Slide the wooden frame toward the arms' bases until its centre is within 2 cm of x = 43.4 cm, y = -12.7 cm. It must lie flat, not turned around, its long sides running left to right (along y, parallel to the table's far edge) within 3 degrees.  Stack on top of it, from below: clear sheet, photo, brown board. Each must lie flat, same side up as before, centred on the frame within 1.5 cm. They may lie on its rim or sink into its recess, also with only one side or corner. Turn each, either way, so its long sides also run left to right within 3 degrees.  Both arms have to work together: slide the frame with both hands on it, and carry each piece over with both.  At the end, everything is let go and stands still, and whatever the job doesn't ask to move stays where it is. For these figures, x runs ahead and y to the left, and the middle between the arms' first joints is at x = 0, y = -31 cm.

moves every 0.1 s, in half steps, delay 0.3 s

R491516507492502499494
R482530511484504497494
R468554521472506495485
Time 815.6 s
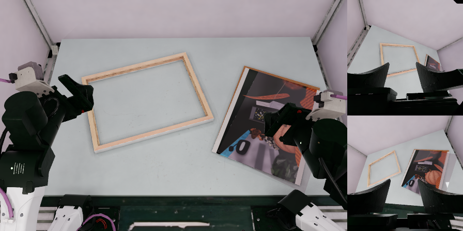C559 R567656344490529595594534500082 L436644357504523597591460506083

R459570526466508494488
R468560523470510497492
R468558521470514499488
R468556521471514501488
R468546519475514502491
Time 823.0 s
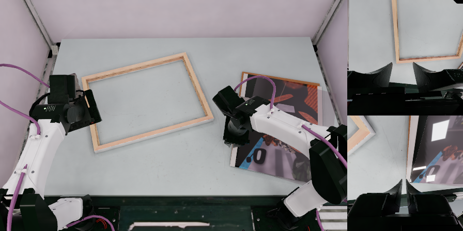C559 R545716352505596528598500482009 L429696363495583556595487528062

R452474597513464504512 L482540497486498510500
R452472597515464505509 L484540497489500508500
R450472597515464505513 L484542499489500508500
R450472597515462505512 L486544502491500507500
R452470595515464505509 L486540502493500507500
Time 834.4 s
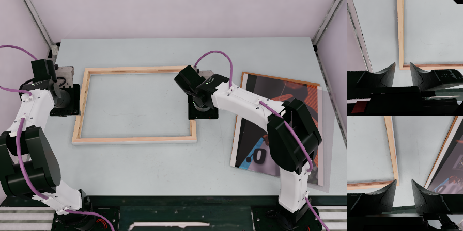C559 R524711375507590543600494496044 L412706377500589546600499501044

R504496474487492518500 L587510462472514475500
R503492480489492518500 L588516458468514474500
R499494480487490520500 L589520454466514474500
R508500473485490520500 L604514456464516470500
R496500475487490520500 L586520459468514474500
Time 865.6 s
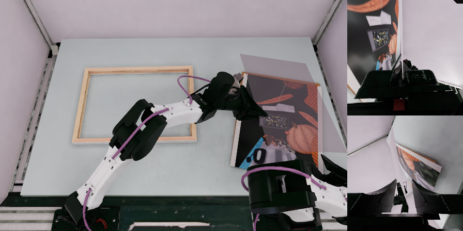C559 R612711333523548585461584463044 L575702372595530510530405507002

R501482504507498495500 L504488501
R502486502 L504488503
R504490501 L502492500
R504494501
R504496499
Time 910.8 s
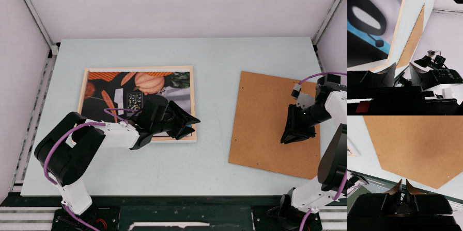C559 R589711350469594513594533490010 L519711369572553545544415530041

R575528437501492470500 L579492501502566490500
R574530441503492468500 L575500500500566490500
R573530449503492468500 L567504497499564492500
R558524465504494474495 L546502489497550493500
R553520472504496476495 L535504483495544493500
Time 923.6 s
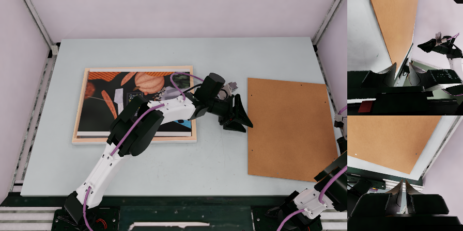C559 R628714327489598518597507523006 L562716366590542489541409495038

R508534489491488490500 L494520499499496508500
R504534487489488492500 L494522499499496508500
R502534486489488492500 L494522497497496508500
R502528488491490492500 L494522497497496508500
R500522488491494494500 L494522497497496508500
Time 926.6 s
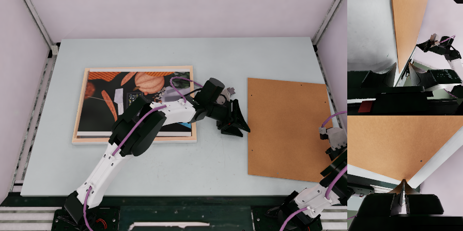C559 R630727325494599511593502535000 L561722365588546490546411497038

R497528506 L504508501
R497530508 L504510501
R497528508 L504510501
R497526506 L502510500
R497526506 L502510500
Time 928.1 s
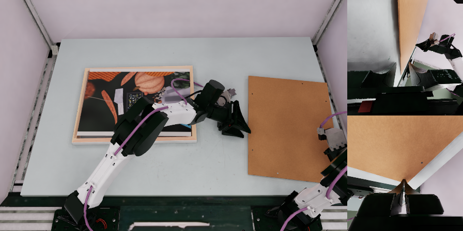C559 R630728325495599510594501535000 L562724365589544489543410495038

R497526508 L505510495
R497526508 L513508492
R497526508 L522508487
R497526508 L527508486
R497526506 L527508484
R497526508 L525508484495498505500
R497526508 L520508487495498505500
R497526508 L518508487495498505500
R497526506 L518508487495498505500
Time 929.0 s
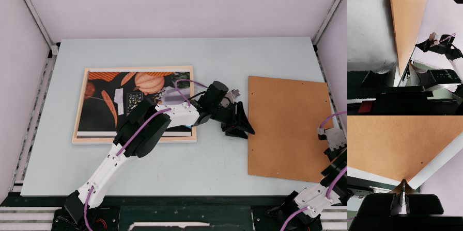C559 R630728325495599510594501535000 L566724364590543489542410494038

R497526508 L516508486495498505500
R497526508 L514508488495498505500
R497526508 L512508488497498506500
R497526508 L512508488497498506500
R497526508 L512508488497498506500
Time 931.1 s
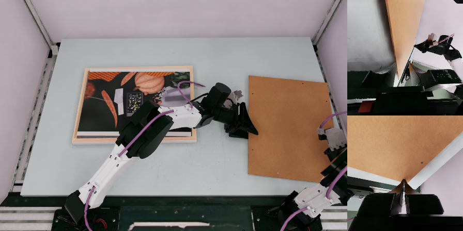C559 R630728325495599510594501535000 L568724364592538490538408496038

R497504508 L516392488495506459495
R495504507 L516390488498508461496
R495504507 L524396488502508466500
R495506507504502503500 L533404485505510470500
R495506507504502503500 L539412482507510473500
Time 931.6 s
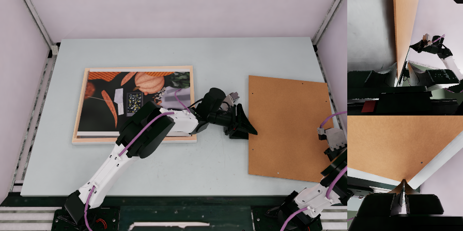C559 R630728325495599510594501535000 L569723363595529492530405502035

R495506507504502503500 L544412481506510475500
R495506507506502503500 L543412483508508475500
R495506507504502503500 L541414486506508477495
R495506507504502503500 L540416488508506479500
R495506507504502503500 L540416490508506479500
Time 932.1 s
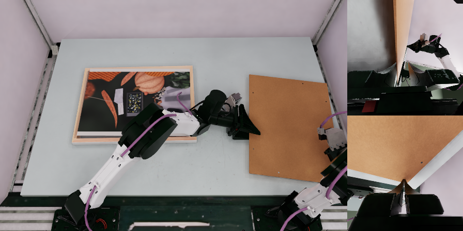C559 R630728325495599510594501535000 L571722362596525491525403503034

R495506507504502503500 L538414492508506479500
R495506507504502503500 L531416495507504481500
R495506507504502503500 L525416496505504481500
R495506507504502503500 L520416499505504481500
R495506507504502503500 L521416497505504481500
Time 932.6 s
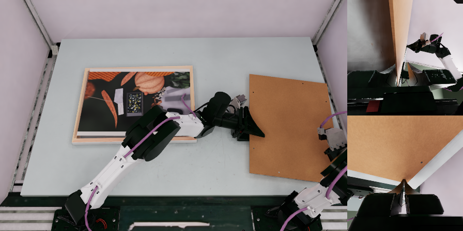C559 R630728325496599510594501535000 L575722360597523489524403503030

R495506507504502503500 L521416497505504481500
R495506507504502503500 L520414499505504481500
R495506507504502503500 L518418499507504481500
R495506507504502503500 L514428498507504483500
R495508507503502505500 L508440499508504487500
R495508507503502505500 L504452501506502489500
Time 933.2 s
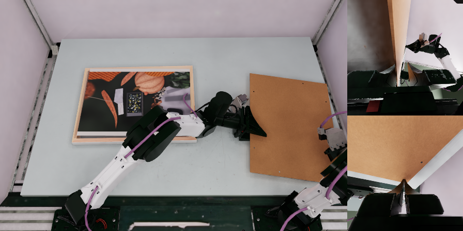C559 R630727325496599510594500535000 L577720360597522489522403503030

R495508507503502505500 L502460500505502493500
R495508507503502505500 L502464500505502493500
R495508507503502505500 L502466500505500495500
R495508507503502505500 L500470500505500495500
R495510507503502505500 L500478500
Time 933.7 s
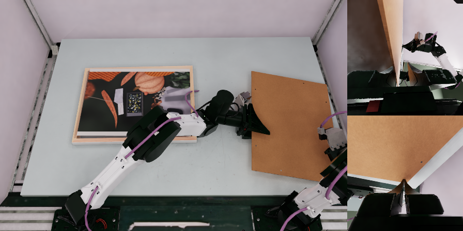C559 R630727325496599510594500535000 L578716360598518489518402502030

R493510507503502505500 L498492502
R493510507505502505500 L495504503
R493512507505502505500 L495510503
R493512507505502505500 L495510503
R493512507505502505500 L495510503
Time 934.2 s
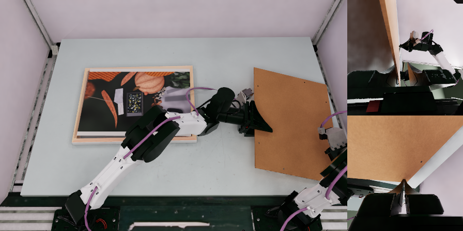C559 R630727325496599510594500535000 L579711360598515489516401500030

R493512507505502505500 L495508503
R493512507505502505500 L495508503
R493512507505502505500 L496508501
R493512507505502505500 L496508501
R493512507505502505500 L496508501
R493512507505502505500 L498508502
R493512507505502505500 L497508504
R493512507505502505500 L497508504
R493512507505502505500 L489516504500500510482
R493512507505502505500 L483524503501500518482
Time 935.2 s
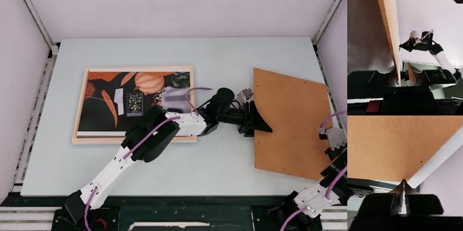C559 R630727325496599510594500535000 L579711360598515489515401500030

R493488507505504505500 L484524501501500518475
R493464507505504505500 L490516500500500514486
R489436506507512507506 L493510503501500508493
R489408508511520508506 L495506505497500506500
R490386509513526506506 L495506505
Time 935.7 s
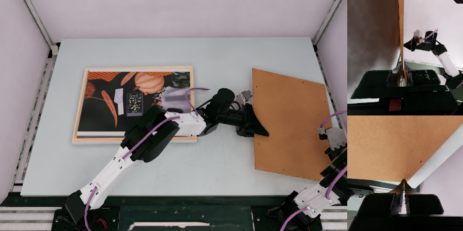C559 R630727325496599510594501535000 L577714359597521488521402498003

R483376505517538509506 L497486508
R472374499516546515506 L496466510
R464380496517554521506 L495448515
R460382496517556523505 L496434522
R460408497518558525505 L497426528
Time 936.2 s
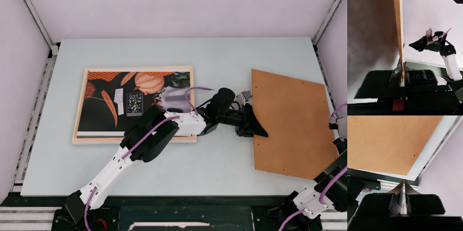C559 R630710328495598518597501523003 L577714359597522488522402499003

R458430497518558525500 L500420535
R460456499518556525505 L503430533
R465466504520556526500 L503438529507496495498
R470472509523556522505 L504446523507496493498
R470476509522556524500 L507448519509494493498
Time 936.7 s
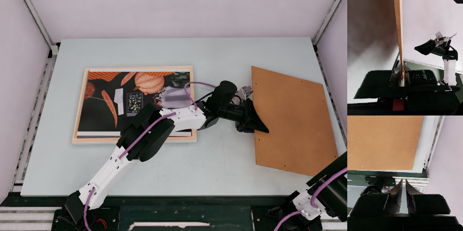C559 R626698327491596527599511495008 L576709360596526487526403502003

R468482509522556524505 L509450522509492493498
R472482512524556524500 L510450526509490493498
R474484512525556522505 L512450526509490493498
R479482515525554520500 L512450528509488493498
R481480517525554518505 L514450529509488493498
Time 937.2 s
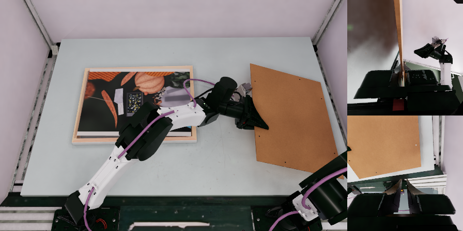C559 R621696327488591539590526466014 L576707362596527488528404504003

R483480517525554518500 L514450529509486493498
R487482518527554521505 L514450529511486494498
R489482518529552523500 L514448529511486494498
R493484519530550525505 L514450529509488493498
R495484519532546528500 L514450529509488493498
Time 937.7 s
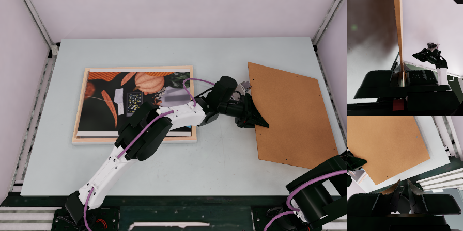C559 R616696327491586551571541443021 L576706364596528492529404505003

R497484518532544528505 L514448529509488493498
R499482518534544528500 L516448529509486493498
R499480518534544526505 L515446531509486493498
R499480518534542526500 L515446531509486493498
R499478520534542526506 L515446531509486493498
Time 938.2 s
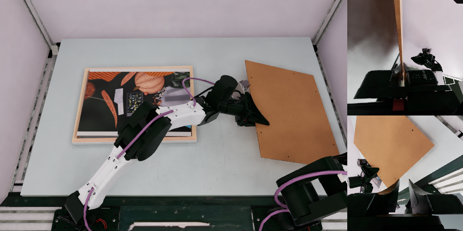C559 R614697328495576564540561432028 L577706366595529496530405505003

R501478518534542526500 L515446531509486493498
R501478518534542526505 L515446531509486495498
R501478516534542526500 L515446531509486495498
R502478514534542526505 L516446529509486493498
R504478515534542526500 L514448527509488493498
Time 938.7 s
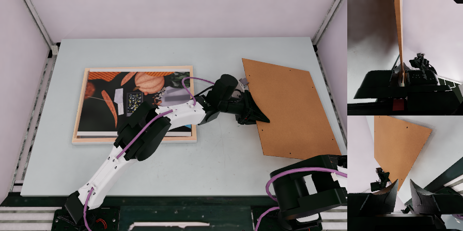C559 R612697329500567575513574434034 L577705368595530501530405507003

R504476513534542526506 L515450523509490493498
R506476513534542526500 L513450520509492493498
R508492515533540524505 L513450518510492491498
R509506518531534521500 L513452518510494491498
R511510518526528516500 L514452516510494491498
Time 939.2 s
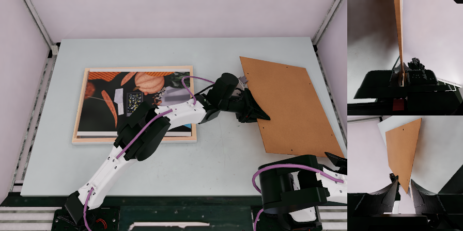C559 R611698330510556582483583446040 L577705370595532504531405508003

R518504515521520509500 L512454514510494491498
R522498514516512501500 L511460510510498491498
R518496511513506496500 L508468503507500493498
R514498510509502495500 L506476499507502493498
R513498510509500493500 L503486496505502497498
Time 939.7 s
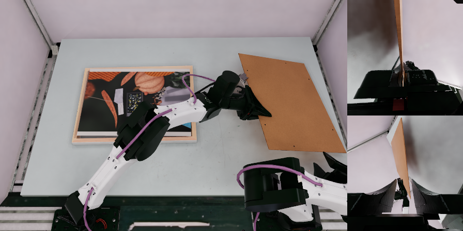C559 R611703332520548585462584461044 L578702372595531508531405508003

R511500510507500493500 L501494496
R509502510507500495500 L501498496
R509496508507500495500 L501500496
R509492506507500495500 L503500496
R507488505505500495500 L501500496
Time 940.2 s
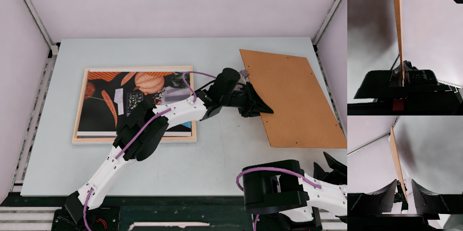C559 R612706333522546586461585464044 L579699373595529509529404506003

R505488505505500497500 L501500496
R503488505505500497500
R504490503
R504490503
R502492502
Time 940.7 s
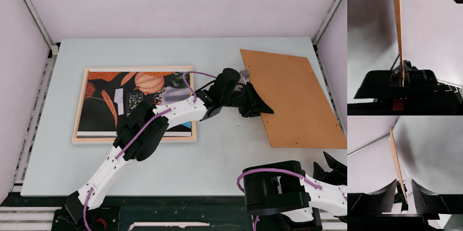C559 R613707334522546586461585465044 L579698372595529509529404505003

R500494502 L498504498
R500494502 L498504498
L498504498
L498506498
L498506498
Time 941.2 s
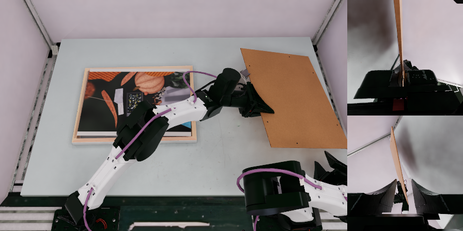C559 R613706334523544587462586466044 L579698372595528509528404504003

L498506498
L498508498
L498506498
L498506498
L500506500
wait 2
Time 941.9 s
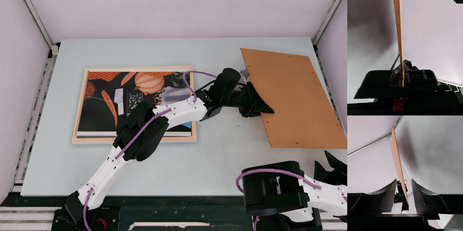C559 R613705334523544587462586466044 L579698372595529509528404504003

hold
R506502523
R510506548500498500500
R518510566
R535512569498508498500
R551506557499516496500
R555504548499520496500
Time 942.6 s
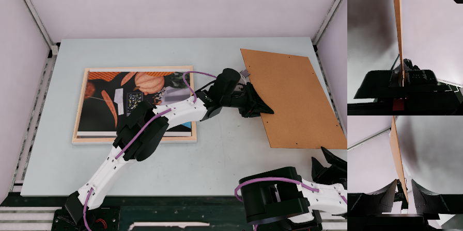C559 R610706341514543589465586464044 L579698372595529509528404504003

R552500527499520492495
R542498513499518492495
R534498502500516490495
R525502498497512493495
R521506497497510495495
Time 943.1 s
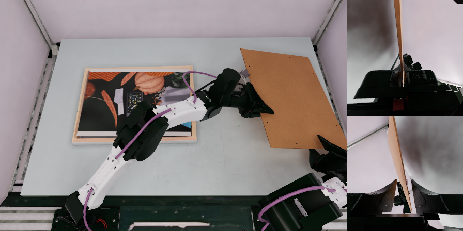C559 R614707349515543589462586465040 L579698372595529509528404504003

R517506497497510495495
R516506499497508495495
R512504498497506495495
R506502499498504498495
R504500499500502498495
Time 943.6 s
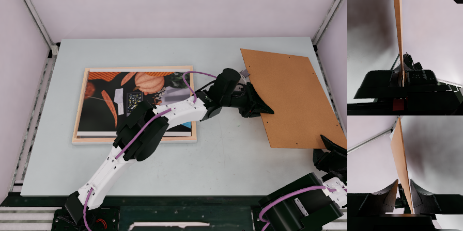C559 R615707349519543588462586466034 L579698372595529509528404504003

R502498500500500498495
R500498500500498498495
R500498500500498500495
R500498500500498500495 L500504500
R500498500500498500495 L498506500
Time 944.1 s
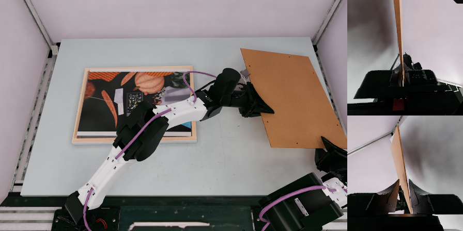C559 R617707349521544587462586466026 L579698372596528509528404504003

R498498500500498500495 L498508500
R498496502500498500495 L498508500
R498496502502498500495 L498508500
R500494502502500498495 L498508498
R500494502502500498495 L498508500
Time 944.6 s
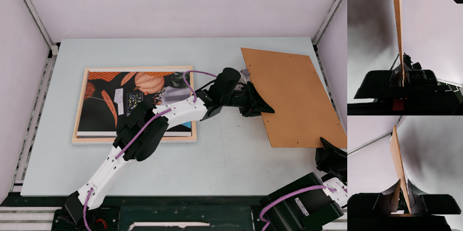C559 R617708349521544587462586465018 L579697372596528509528404504003

R500494502502500498495 L498510498
R502494502502500498495 L498510498
R500494502502500498495 L498510498
R500494502502500498495 L498510498
R493492505502494498508 L487508496498496502498
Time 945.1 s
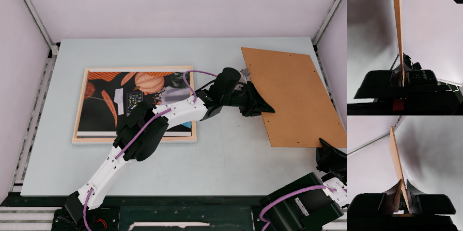C559 R617708349521545587462586465014 L579697372596527509527404504003

R485492508502490500500 L475508492500492502498
R467488515502480500500 L451504488502482502498
R454484523502474500500 L434498485502476502498
R440476531502466498500 L418492482504468501498
R435470538505462497500 L413486484504464499498
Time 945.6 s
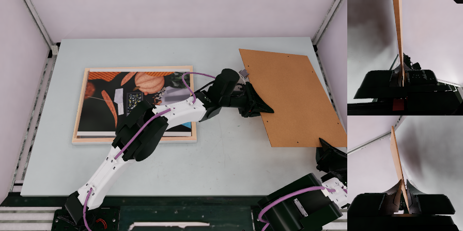C559 R616708349520544587463586465013 L578697372596527511527404506003

R450468534505468497500 L429486486505470497498
R447468538505466497500 L431488489505470497498
R443470541505464497500 L427490488505468497498
R447476536504470499500 L435496489504470499498
R441480539504468499500 L431496489504468501498
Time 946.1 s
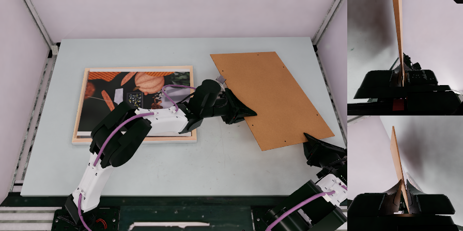C559 R603706355501544590472586458013 L562695369591528531526404511003

R440478545504468499500 L431496491504466499498
R448480542504472499500 L438498492504468499498
R444478547504472499500 L436498494504466499498
R441478549504472499500 L436498496504466499498
R444482547504474499500 L438500496504466499498
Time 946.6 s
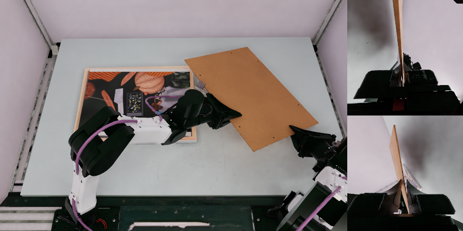C559 R590704361480544588483586453013 L547693367583528548524404516003

R437484550504472501500 L436502498504464499498
R435484552504472501500 L436502498504464499498
R435486552504472501500 L435504500504466499498
R430486553502472500500 L435504501504464501498
R428488555504472501500 L435506501504466501498
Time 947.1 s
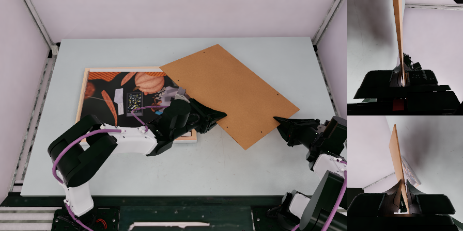C559 R580703368466543584492587452013 L537692367574527561521404518003

R424492554502472500500 L433508501504464501498
R420496554502472502500 L433512503504464501498
R421498552502472502500 L433514503502466500498
R421498552500474502500 L434514505502466500498
R417498551500474502500 L432514505502466500498
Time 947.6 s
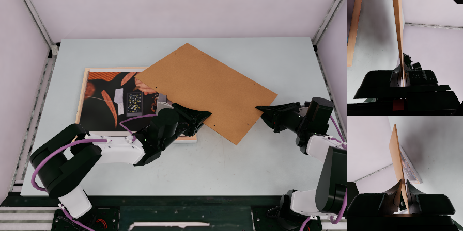C559 R565701379449542575503588453013 L523691367559526577516403520003

R414498553500474500500 L432514507502466500498
R415502551500474502500 L434516507502468500498
R415506549498474502500 L434520507502468500498
R413508547498474502500 L434522509500470500498
R414508545498474500500 L436520510500470500498
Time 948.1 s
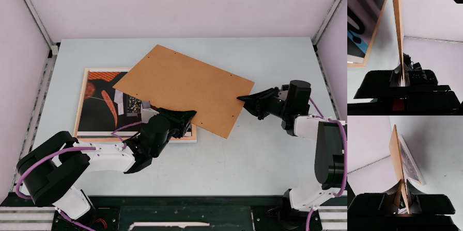C559 R552701388437541566511589455013 L512691369544524586513403521003

R414510543498474500500 L436520510500472502498
R412512540498472500500 L436522510500472500498
R413516538496472499500 L436526510498474500498
R413518536496472497500 L436528510498474500498
R413518534496474497500 L436528510496474499498
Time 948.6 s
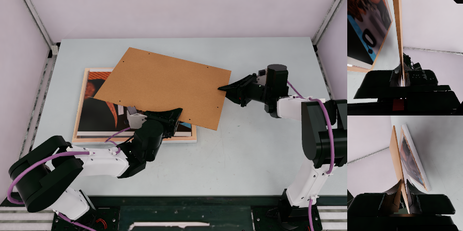C559 R536701398427539555517589459013 L501691372527522594509403521003

R418518531496476497500 L440526508498476500498
R440518521496482497500 L455526505496482499498
R449520516495484495500 L461526502496484499498
R456520511495486495500 L465526500496488499498
R454520511497486495500 L465526502496488499498
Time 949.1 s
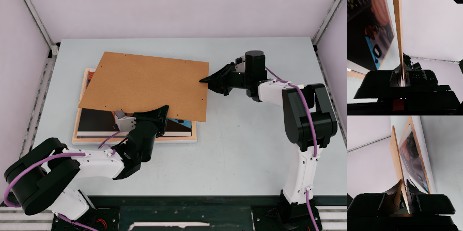C559 R519702407418538542523590463013 L489692375510521597506402521003

R458522507497488495500 L465528500496488501498
R465522504495490495500 L472526497496490501498
R469520503495490495500 L476524498496492499498
R471520501495492495500 L476524498496492499498
R473522502494492497500 L476526496496492501498
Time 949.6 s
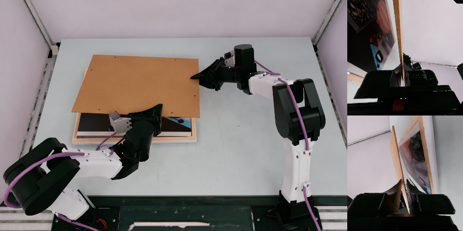C559 R513703410416538537525590464013 L485693376505521598504402521003

R474524500494492497500 L478526496496492501498
R474522500494492497500 L476526496496492501498
R478522498497494495500 L480526497496494501498
R485522495497496495500 L483524495496496501498
R489522494497496495500 L487524494
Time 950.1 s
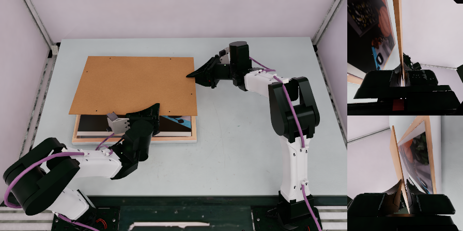C559 R509703412414538534526590465013 L482693377501521598504402521003

R489520494497496495500 L487524494
R489520494497496495500 L487524494
R489520494497496495500 L487524494
R491520494497498495500 L488522496
R494514497 L492518497
R498508498 L496512499
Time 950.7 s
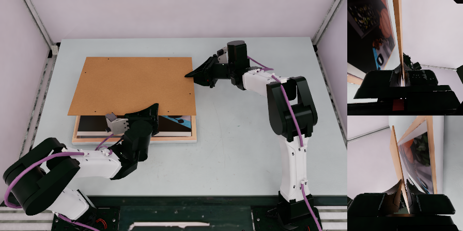C559 R508704412414539533527590466013 L481694377500521598503402521003

R500504500 L498508502
L498508502
L498508502
L498506502
L498506502
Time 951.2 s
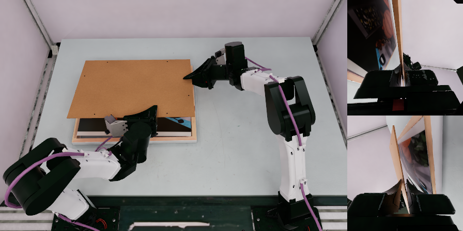C559 R507705412414540531529589465013 L481695376500522598502402522003

L498504500
L498504500
L498504500
L498504500
L498504500
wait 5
R496502497 L496506497498500500498
R494504497498498498500 L493510495
R492518497 L493526495
R492532497 L493538495498500498498
R496544499 L497550495
